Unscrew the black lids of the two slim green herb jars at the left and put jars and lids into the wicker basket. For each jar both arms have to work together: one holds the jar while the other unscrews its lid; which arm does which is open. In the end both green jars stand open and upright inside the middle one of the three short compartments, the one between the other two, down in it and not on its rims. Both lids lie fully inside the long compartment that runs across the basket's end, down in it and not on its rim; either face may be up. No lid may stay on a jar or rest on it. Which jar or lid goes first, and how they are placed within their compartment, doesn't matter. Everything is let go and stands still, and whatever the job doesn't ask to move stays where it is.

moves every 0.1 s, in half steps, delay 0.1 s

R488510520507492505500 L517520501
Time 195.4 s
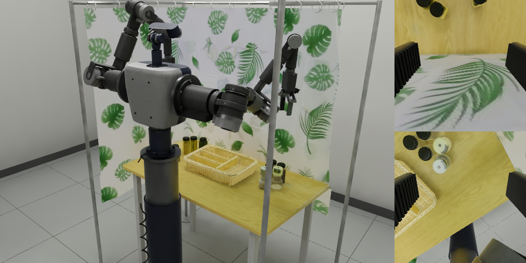C521 R605632647498600500516500401074e566614644 L461634770502600498433499426074e425512708

R473524539513484510500 L532540507503502500500
R458536559522476513500 L548564507501506502500e524526543
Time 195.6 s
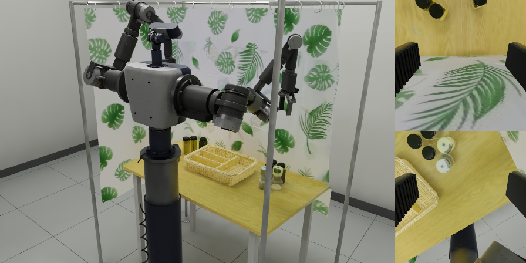C521 R604633650496600503520504402074e564614645 L462637770502600497433499426074e426513709

R450544571526472515500 L559578508501506502500e527536556
R446546572527470514500 L568586505500506500500
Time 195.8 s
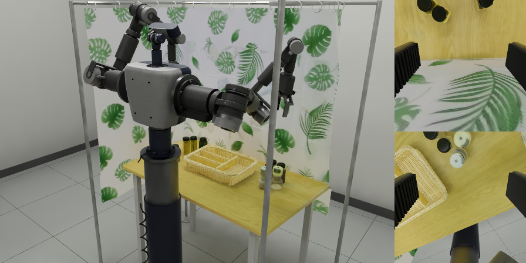C521 R600636657491599511529514405074e560615646 L468644770501600498432499427074e429517713

R446546572529470512500 L563586506501506502500
R444546574529472512500e471550493 L563588506501506502494
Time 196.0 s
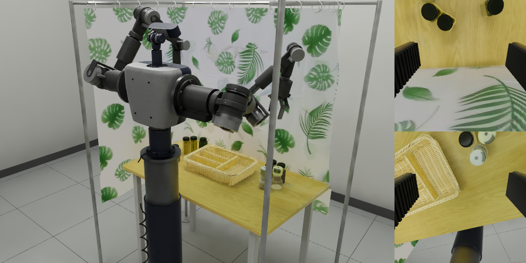C521 R595641665486597521539525411074e555618647 L475653771501600497430499428074e434521718

R445546571529472512500e487564482 L563588506501506502494e537560555
R452550564529472507500 L563588506501506502493e532566559
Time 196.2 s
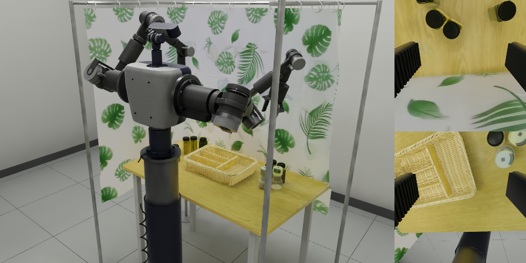C521 R590644673480594529545535418074e552621647 L480660771501600498429499430073e439526721

R452550567529474507500 L568588503500508500500
R448550568529474507500e481574472 L565588505500506503500
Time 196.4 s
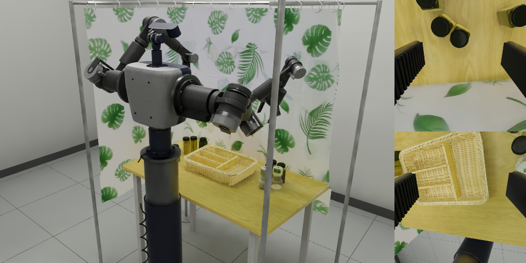C521 R585649683474588539555547431074e550629644 L488671772500600498427499432067e443535728

R448550565531474505500e481576466 L565590505501506502500e541586542
R451552563532476504500 L566588507502506499495e532588544
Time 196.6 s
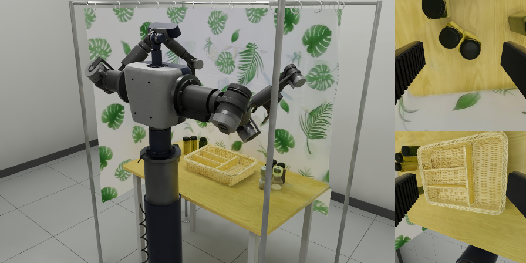C521 R579652691468582548560556443074e548635642 L495680773500600499425499433067e448543731

R450552564533478501500 L567588501498506501495
R456542550525482502500e479558466 L551568504501504502495
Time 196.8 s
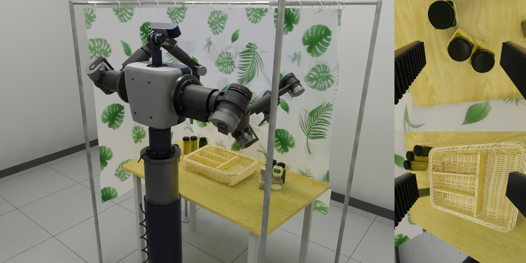C521 R576657699464575555564563456074e545642639 L502689774500600499424499435065e451552735

R466538534518486503500 L539554503e512560526
R482524516508492501500 L520528502e498534523
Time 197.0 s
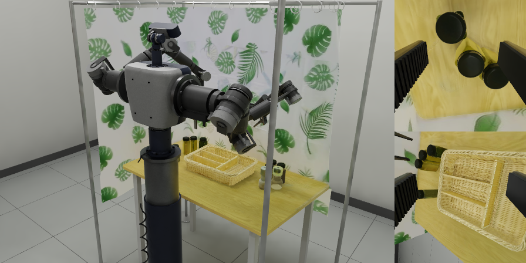C521 R571660705460570560567567467074e543647636 L507695774499600499423499436063e455560737

R492510499 L512508498
R497504497e505510493 L503498503
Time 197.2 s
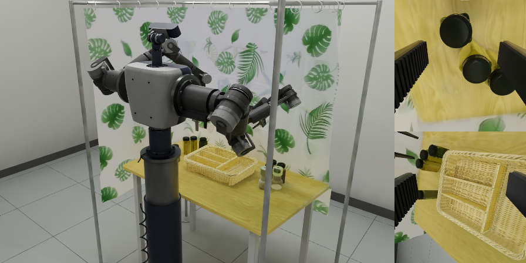C521 R570662706459568560567567469074e542649635 L508698774499600499423499436062e454563740

R497504497 L503498503
R499506496 L504498505
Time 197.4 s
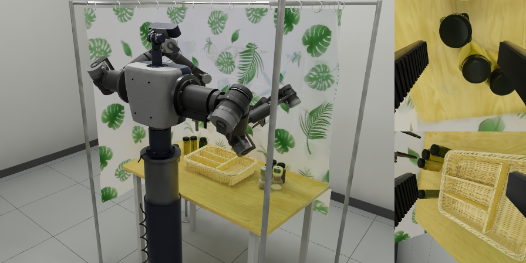C521 R569662706458568560567568470074e542649635 L508698774499600499423499436062e454563740

R497504497 L504498505
hold
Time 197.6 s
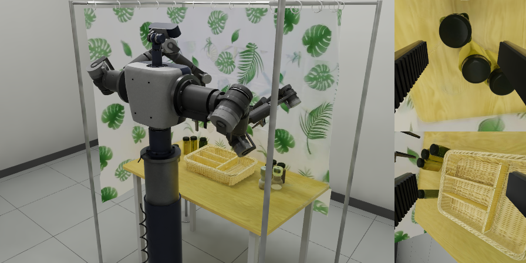C521 R569662706458568560567568470074e543649635 L508698774499600499423499436062e454563740

hold
hold
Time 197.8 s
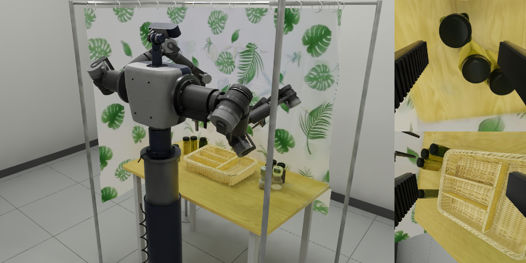C521 R569662706458568560567568470074e542649634 L508698774499600499423499436062e454563740

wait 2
L507522499
L514544498
L513558497e505556522
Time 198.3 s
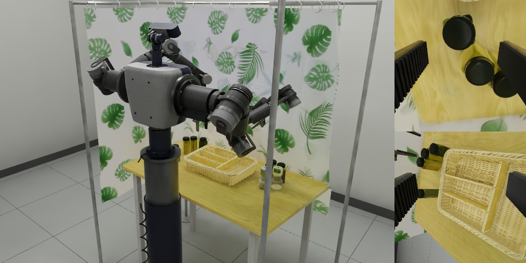C521 R569662706458568560567568470074e542649634 L510700774500600499423499436062e455565740

L512564495e499562527
L508554494
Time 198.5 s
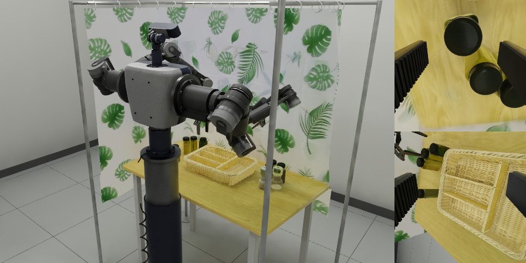C521 R569662706458568560567568470074e542649634 L511706775499600500423500436062e456570742

L499544496
L499524498498502501493
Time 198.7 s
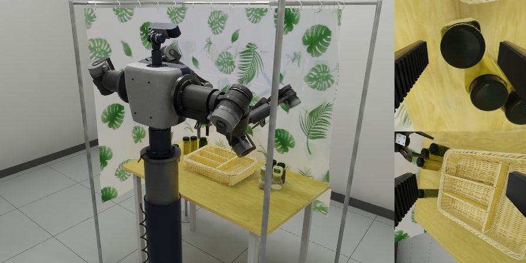C521 R569662706458568560567568470074e542649634 L512711774499600499423499436062e456575743

L499510498498502501493e489514518
L502506499500500500470e484510521
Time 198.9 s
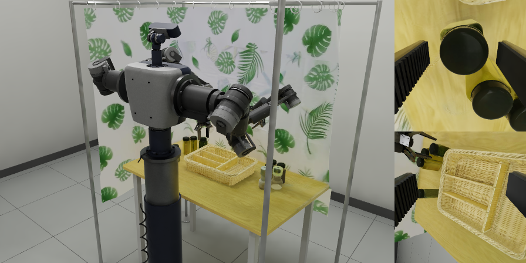C521 R569662706458568560567568470074e542649634 L512713774499600500422499437058e456577744

L500504497499500498474
L499502498499500498484
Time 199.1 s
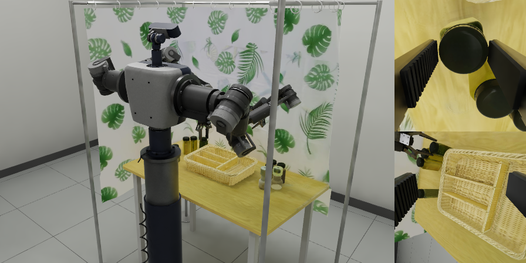C521 R569662706458568560567568470074e542649634 L513713775499600500422500437045e455578746

L497502500500498500488
L499502498500500500488
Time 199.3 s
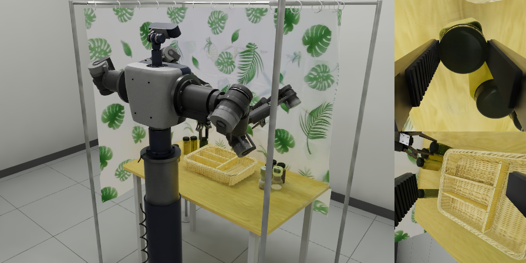C521 R569662706458568560567568470074e542649634 L513713775500600500422500437043e454578746

L499500498500500500488
R484514509509496495500 L499474498
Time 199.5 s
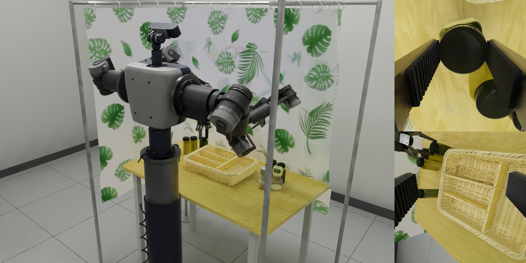C521 R569662706458568560567568470074e542650634 L513713775500600500423500437043e454578746

R470526517519490492500 L500448500
R449544523525484489500e464564449 L503422503
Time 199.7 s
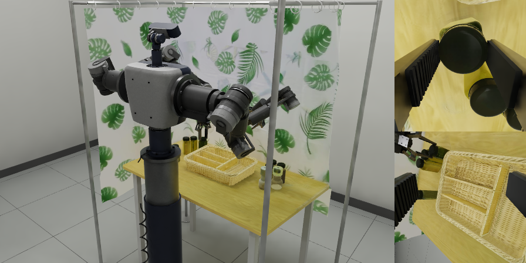C521 R568664707459566562570567475074e540652632 L511711774499600499422498437043e454575746

R437554528530482485500e457576431 L504404505e472440508
R433566523531482481500 L505396506e468440509
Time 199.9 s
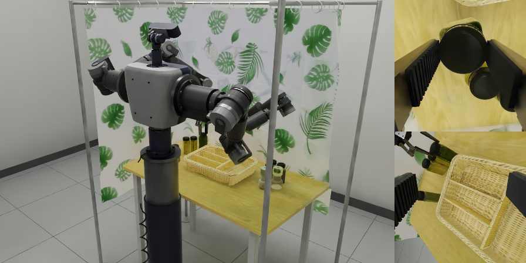C521 R562667711458561567574566488074e536658627 L512702774499600499423499437043e452570746

R432568519531484481500 L503400503
R426568515531486481500e442568407 L505416472500512500490
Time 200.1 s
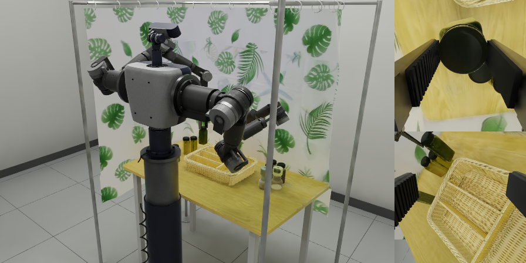C521 R556674714458556572580559501074e530666620 L512692774499600499423499437043e449564747

R425568514533486480500e452568394 L503436442500522500490
R424578507532488476500 L503470411502532499490
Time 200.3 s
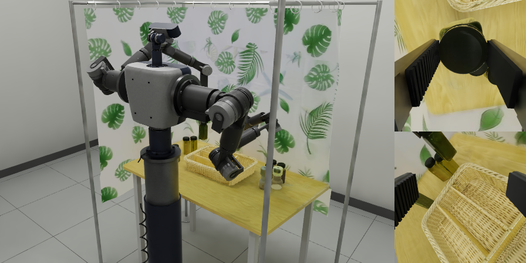C521 R548679717459548577584552513074e523672611 L512684770499600499419498441043e447557745

R423580502530490477500 L503494392502540499490e493458480
R421578499530492477500e451540384 L499504385500542500490e497474484
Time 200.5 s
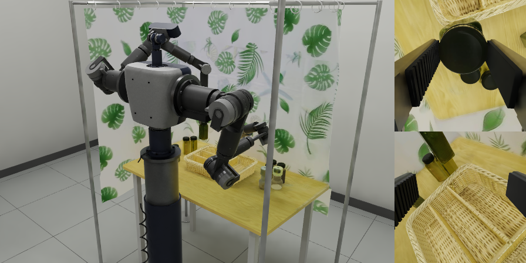C521 R542686719461542582589540522074e517677600 L512682760499600499412499452043e447552742

R423576500532496476500e466538377 L499506382499542498490
R417586489529494473500 L499518393500538500490
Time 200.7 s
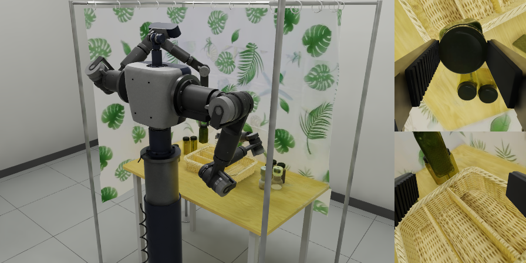C521 R535692720463534586592527529074e511681589 L512683747499600499406499467043e447549740

R418584491529496473500 L498532405501534502490
R433568492523498481500e486510422 L499544446500518500490e515528508
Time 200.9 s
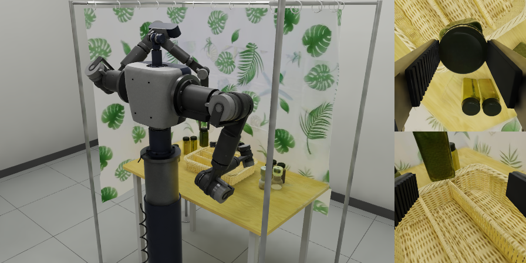C521 R527700720465528590594511533074e508683579 L512685737499600499402499480043e449548737

R447552493517500489500e509512437 L499550483e508546528
R472532492506498492500 L498532494
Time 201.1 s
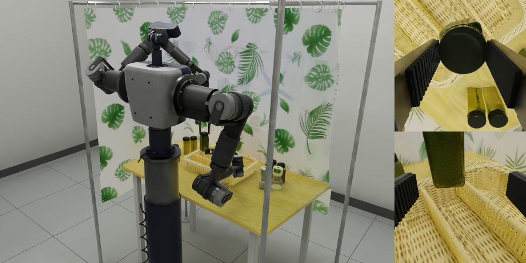C521 R521706720467522592594502533074e506684572 L512690732500600500401500486043e450550737

R488514495 L497510497
hold
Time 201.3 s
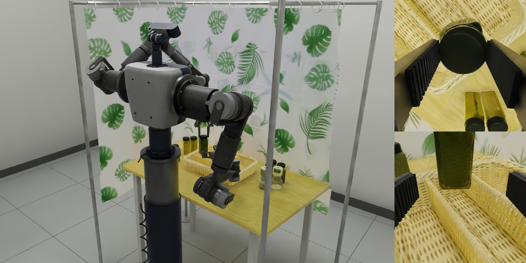C521 R518709719467522592594500534074e507684569 L511693732499600499401499486043e451553739

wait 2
R493510516 L505516506500502500490
R486518533 L510534512
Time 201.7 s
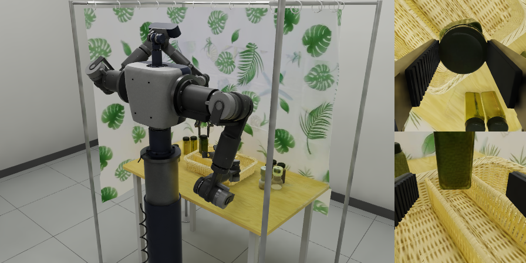C521 R518709719467522592594500534074e507684570 L511693732499600499401499486043e451554739

R483516541e530504519 L506550508
R483514541e538506517 L500556500e508556525
